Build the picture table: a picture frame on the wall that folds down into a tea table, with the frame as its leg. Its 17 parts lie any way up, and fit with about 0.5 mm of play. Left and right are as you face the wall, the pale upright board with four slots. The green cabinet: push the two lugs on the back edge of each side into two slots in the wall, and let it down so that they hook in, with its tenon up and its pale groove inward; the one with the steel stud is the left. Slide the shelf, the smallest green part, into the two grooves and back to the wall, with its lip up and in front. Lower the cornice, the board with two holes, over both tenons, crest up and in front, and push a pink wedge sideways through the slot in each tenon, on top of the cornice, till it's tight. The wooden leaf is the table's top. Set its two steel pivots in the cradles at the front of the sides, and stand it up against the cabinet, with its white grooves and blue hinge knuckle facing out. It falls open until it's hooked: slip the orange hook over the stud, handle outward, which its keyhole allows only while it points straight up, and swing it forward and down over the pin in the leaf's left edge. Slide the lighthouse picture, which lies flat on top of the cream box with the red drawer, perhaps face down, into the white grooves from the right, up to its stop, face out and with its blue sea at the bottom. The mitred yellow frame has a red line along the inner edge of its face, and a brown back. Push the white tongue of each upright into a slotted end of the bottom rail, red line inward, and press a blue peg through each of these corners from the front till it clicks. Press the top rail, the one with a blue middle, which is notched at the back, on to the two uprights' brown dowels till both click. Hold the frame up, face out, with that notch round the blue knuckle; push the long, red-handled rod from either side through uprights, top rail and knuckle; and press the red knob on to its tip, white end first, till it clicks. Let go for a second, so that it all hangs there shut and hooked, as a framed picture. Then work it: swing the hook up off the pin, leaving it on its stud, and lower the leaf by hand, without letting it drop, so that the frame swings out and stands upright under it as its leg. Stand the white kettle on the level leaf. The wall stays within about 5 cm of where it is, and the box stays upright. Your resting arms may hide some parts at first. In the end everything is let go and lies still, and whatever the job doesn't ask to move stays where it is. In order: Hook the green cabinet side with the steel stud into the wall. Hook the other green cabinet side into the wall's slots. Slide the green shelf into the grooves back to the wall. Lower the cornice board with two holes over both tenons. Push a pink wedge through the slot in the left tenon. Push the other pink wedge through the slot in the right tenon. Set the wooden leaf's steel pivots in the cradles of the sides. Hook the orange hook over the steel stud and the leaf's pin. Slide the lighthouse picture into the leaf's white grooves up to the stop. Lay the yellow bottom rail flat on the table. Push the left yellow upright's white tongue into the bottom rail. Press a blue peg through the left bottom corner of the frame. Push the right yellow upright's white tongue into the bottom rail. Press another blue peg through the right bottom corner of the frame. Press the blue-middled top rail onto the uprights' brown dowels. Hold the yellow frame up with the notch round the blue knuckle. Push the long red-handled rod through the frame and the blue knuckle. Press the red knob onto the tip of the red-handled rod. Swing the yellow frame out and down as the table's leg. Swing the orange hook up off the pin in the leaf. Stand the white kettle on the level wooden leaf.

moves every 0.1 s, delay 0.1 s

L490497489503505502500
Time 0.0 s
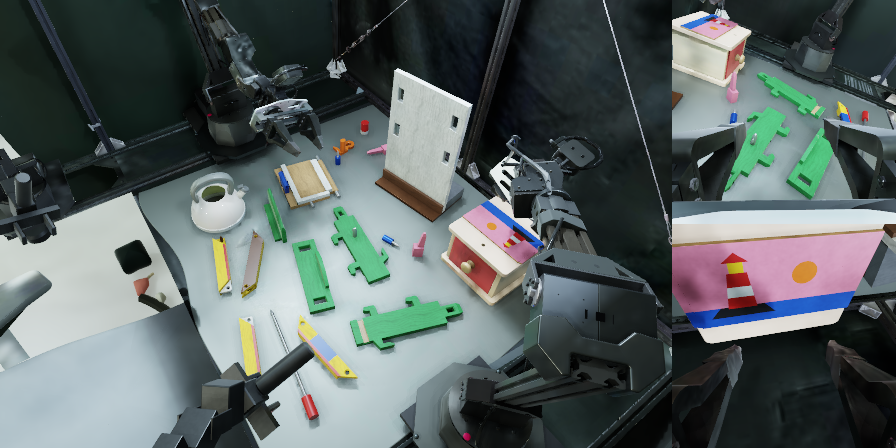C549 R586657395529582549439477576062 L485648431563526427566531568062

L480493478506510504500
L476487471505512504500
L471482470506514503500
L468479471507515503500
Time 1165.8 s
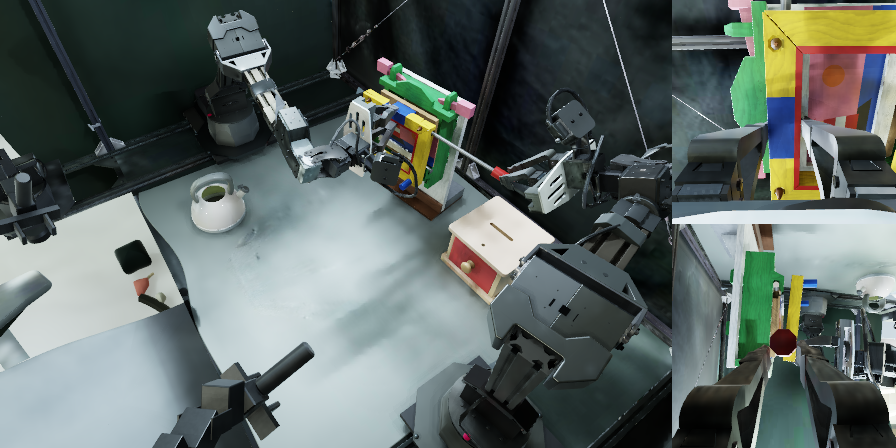C549 R569628389443549566427505432018 L527627431573504569504400502025

R486494501501495502490 L502503496
R486494504501496501490 L502501497
R485494506501496501490 L502503497
R483494507501496501490 L502502496
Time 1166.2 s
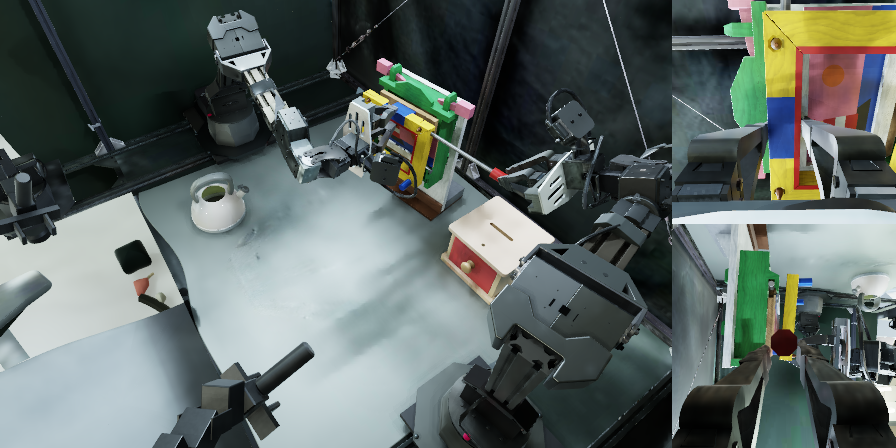C549 R568628389442549565428504431018 L527627431573505569504400502025

R482494508501496502490 L502502496
R480494510501496502490 L502502496
R481494509501496502490 L502502495
R481493508502495502490 L503502495
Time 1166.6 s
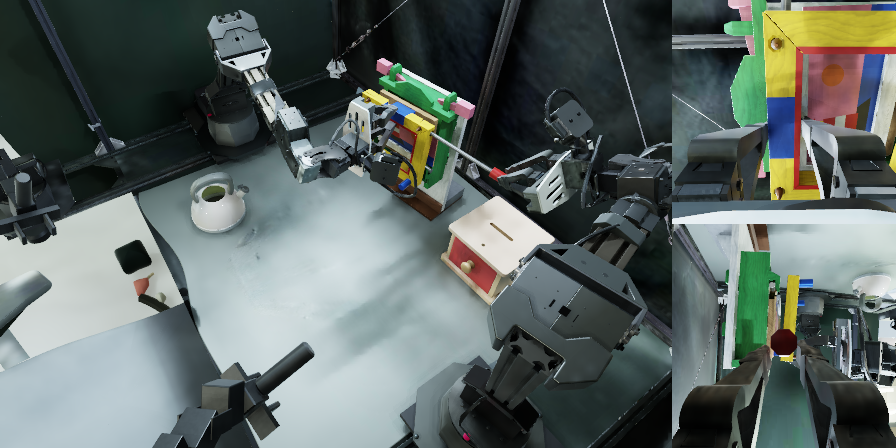C549 R568628389442550565427504432018 L527627431572504569504400502025

R481493507502495502490 L503502495
R481493507502495502490 L503502495
R480493508502495502490 L503502495
R481493507502495502490 L503502495
R481493507502495502490 L503502495
R481493507502495502490 L503502495
R481493507502495502490 L503502495
R481493507502495502490 L503502495
R481493507502495502490 L503502495
R481493507502495502490 L503502495
R480494507501495502490 L503502495
R481493507502495502490 L503502495
R481494507501495502490 L503502495
R500500500500500500490 L500500500500500500490
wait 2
R498499501
R498498500 L500501500
R498497500 L500502499
R497495499 L500502499499500501490
R497494499501501500490 L500503499
R496493499501501500506 L501503499
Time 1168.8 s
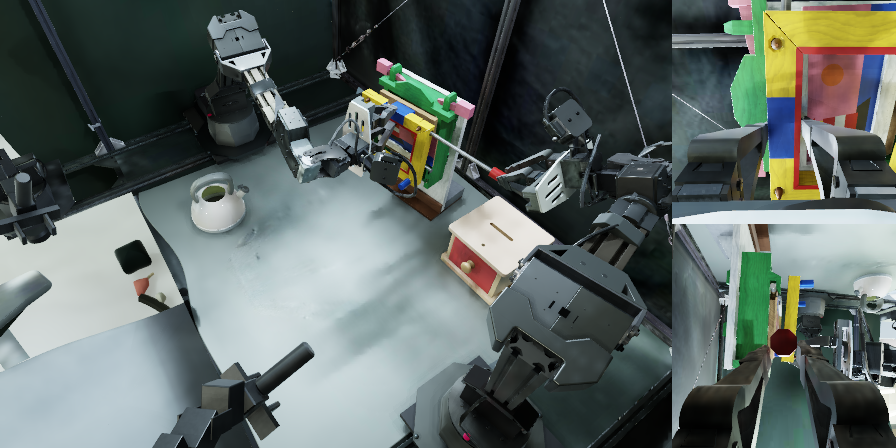C549 R568627389443550565427504432018 L527626431572505569504400503025

R497492499 L500503499
R497495500 L501504499
R498496500 L501504499
R497496501 L500503499
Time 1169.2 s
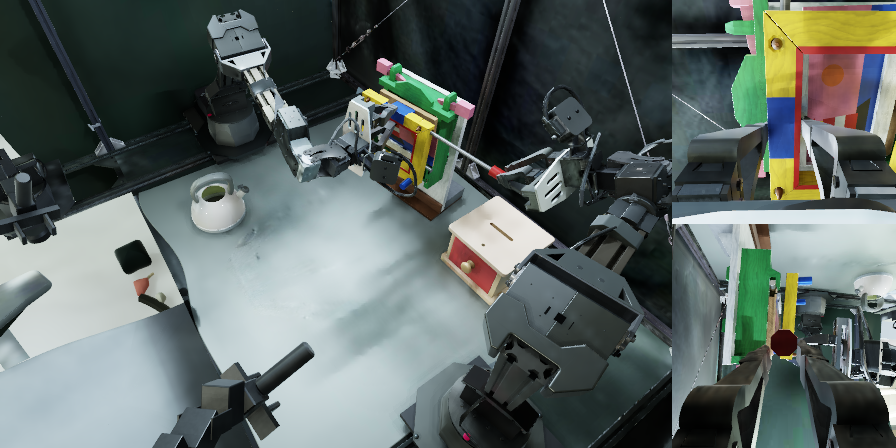C549 R567626389444550566426505433018 L527626431572505569504400503025

R495494502501500502500 L500504499
R494494503501500503500 L500505499
R492493503502499503500 L501504499
R492492504503499503500 L501504499
R490491505503499503500 L500504499
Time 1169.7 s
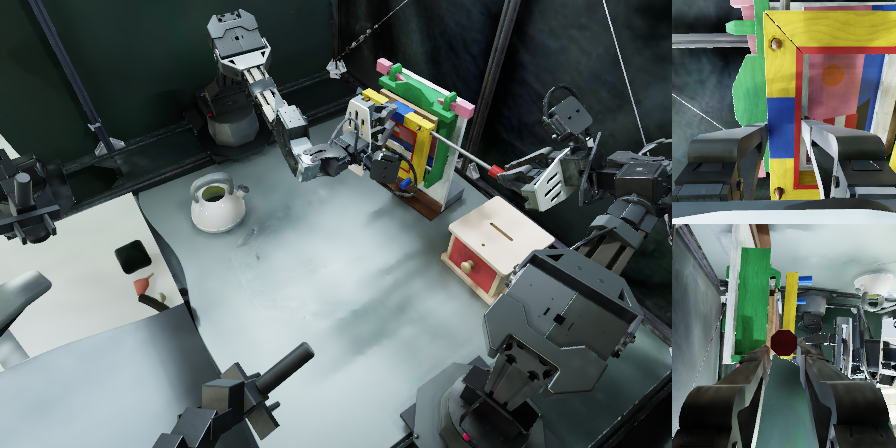C549 R567626389443549566426505433018 L527626431572505569504400503025

R489491505503498503500 L500505499
R488491504503498503500 L500505499
R489492504502498503500 L501505499
R490494503501498502500 L501506499
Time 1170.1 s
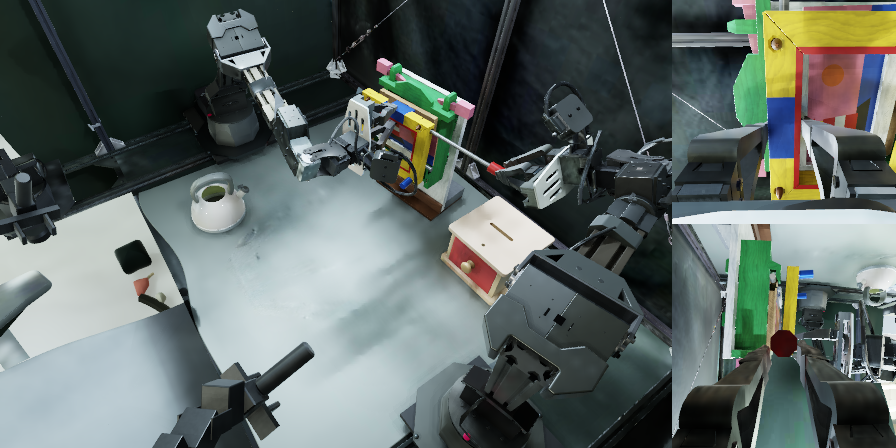C549 R566625390443547567426505433018 L527626431572505569504400503025

R491495503501498502500 L501505499
R491495502501498502500 L500505499
R491495503501498502500 L501506499
R491495503501498502500 L501506499
R492495502 L501506499
R492496502 L501506499
R491495502501498502500 L501506499
R492495502501498502500 L501505499
R492495502 L501505499
R492495502 L501506499
R492496502 L501506499
R493496502 L501505499
R492496502 L501506499
R493496502 L501505499
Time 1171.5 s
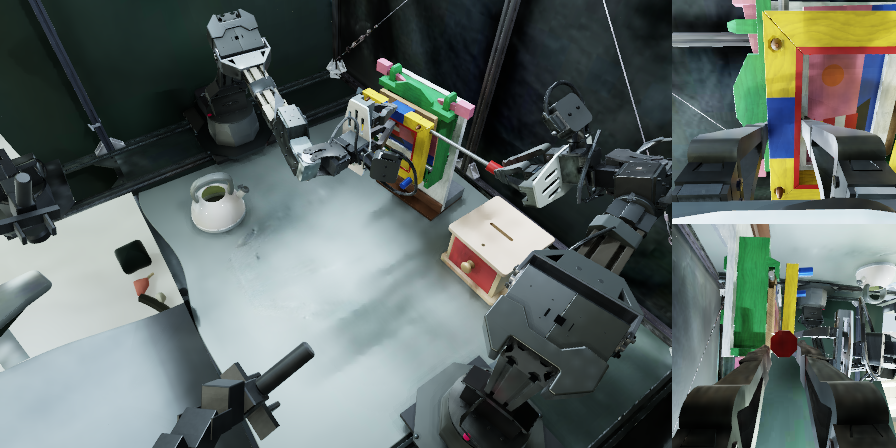C549 R566624390442547567426504433018 L527626431572506569504400504025

R493495502 L501505499
R493496502 L501505499
R493497502 L501505499
R494497502 L501505499
R494496502 L501505499
R494497501 L501505499
R494497502 L500504499
R495496502 L500505499
R497498500 L500504499
R497498500 L500504499
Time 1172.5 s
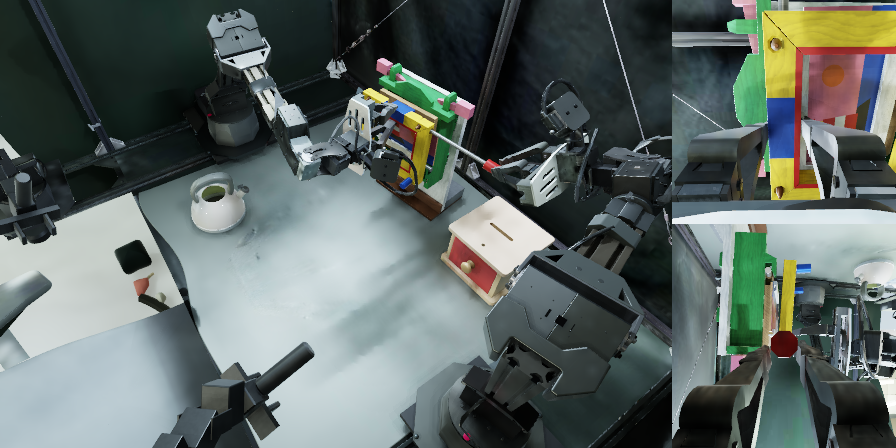C549 R565624390441546567427504432018 L527626431572506569504400504025

R498498501 L501505499
R498498501 L500504499
R497498500 L500504499
R498498501 L500504499
R498498501 L500504499
R498498501 L500505499
R498498500 L500505499
R498497500 L500505499
R498498501 L500504499
R498498500 L500504499
R498498500 L500504499
R499498500 L500504499
R499498501 L500505500
R498498500 L500504500
R499498500 L500504499
R498498500 L500504500
R498498500 L500505499
R495499504 L500504499
R492499507 L500505499
R490499509 L500505499
R491499510 L500504499
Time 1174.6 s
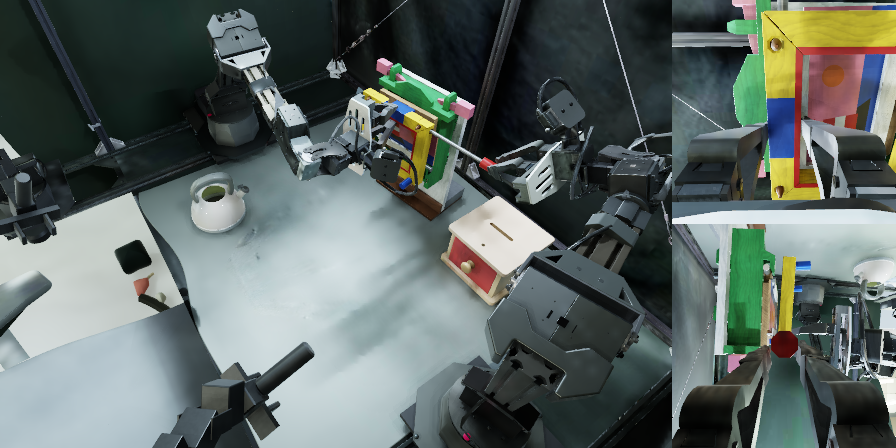C549 R562624392441546566427504432018 L527626431572506569504400504025

R492499510 L500504499
R492500510 L500503500
R493499511 L499503500
R493499511 L499503500
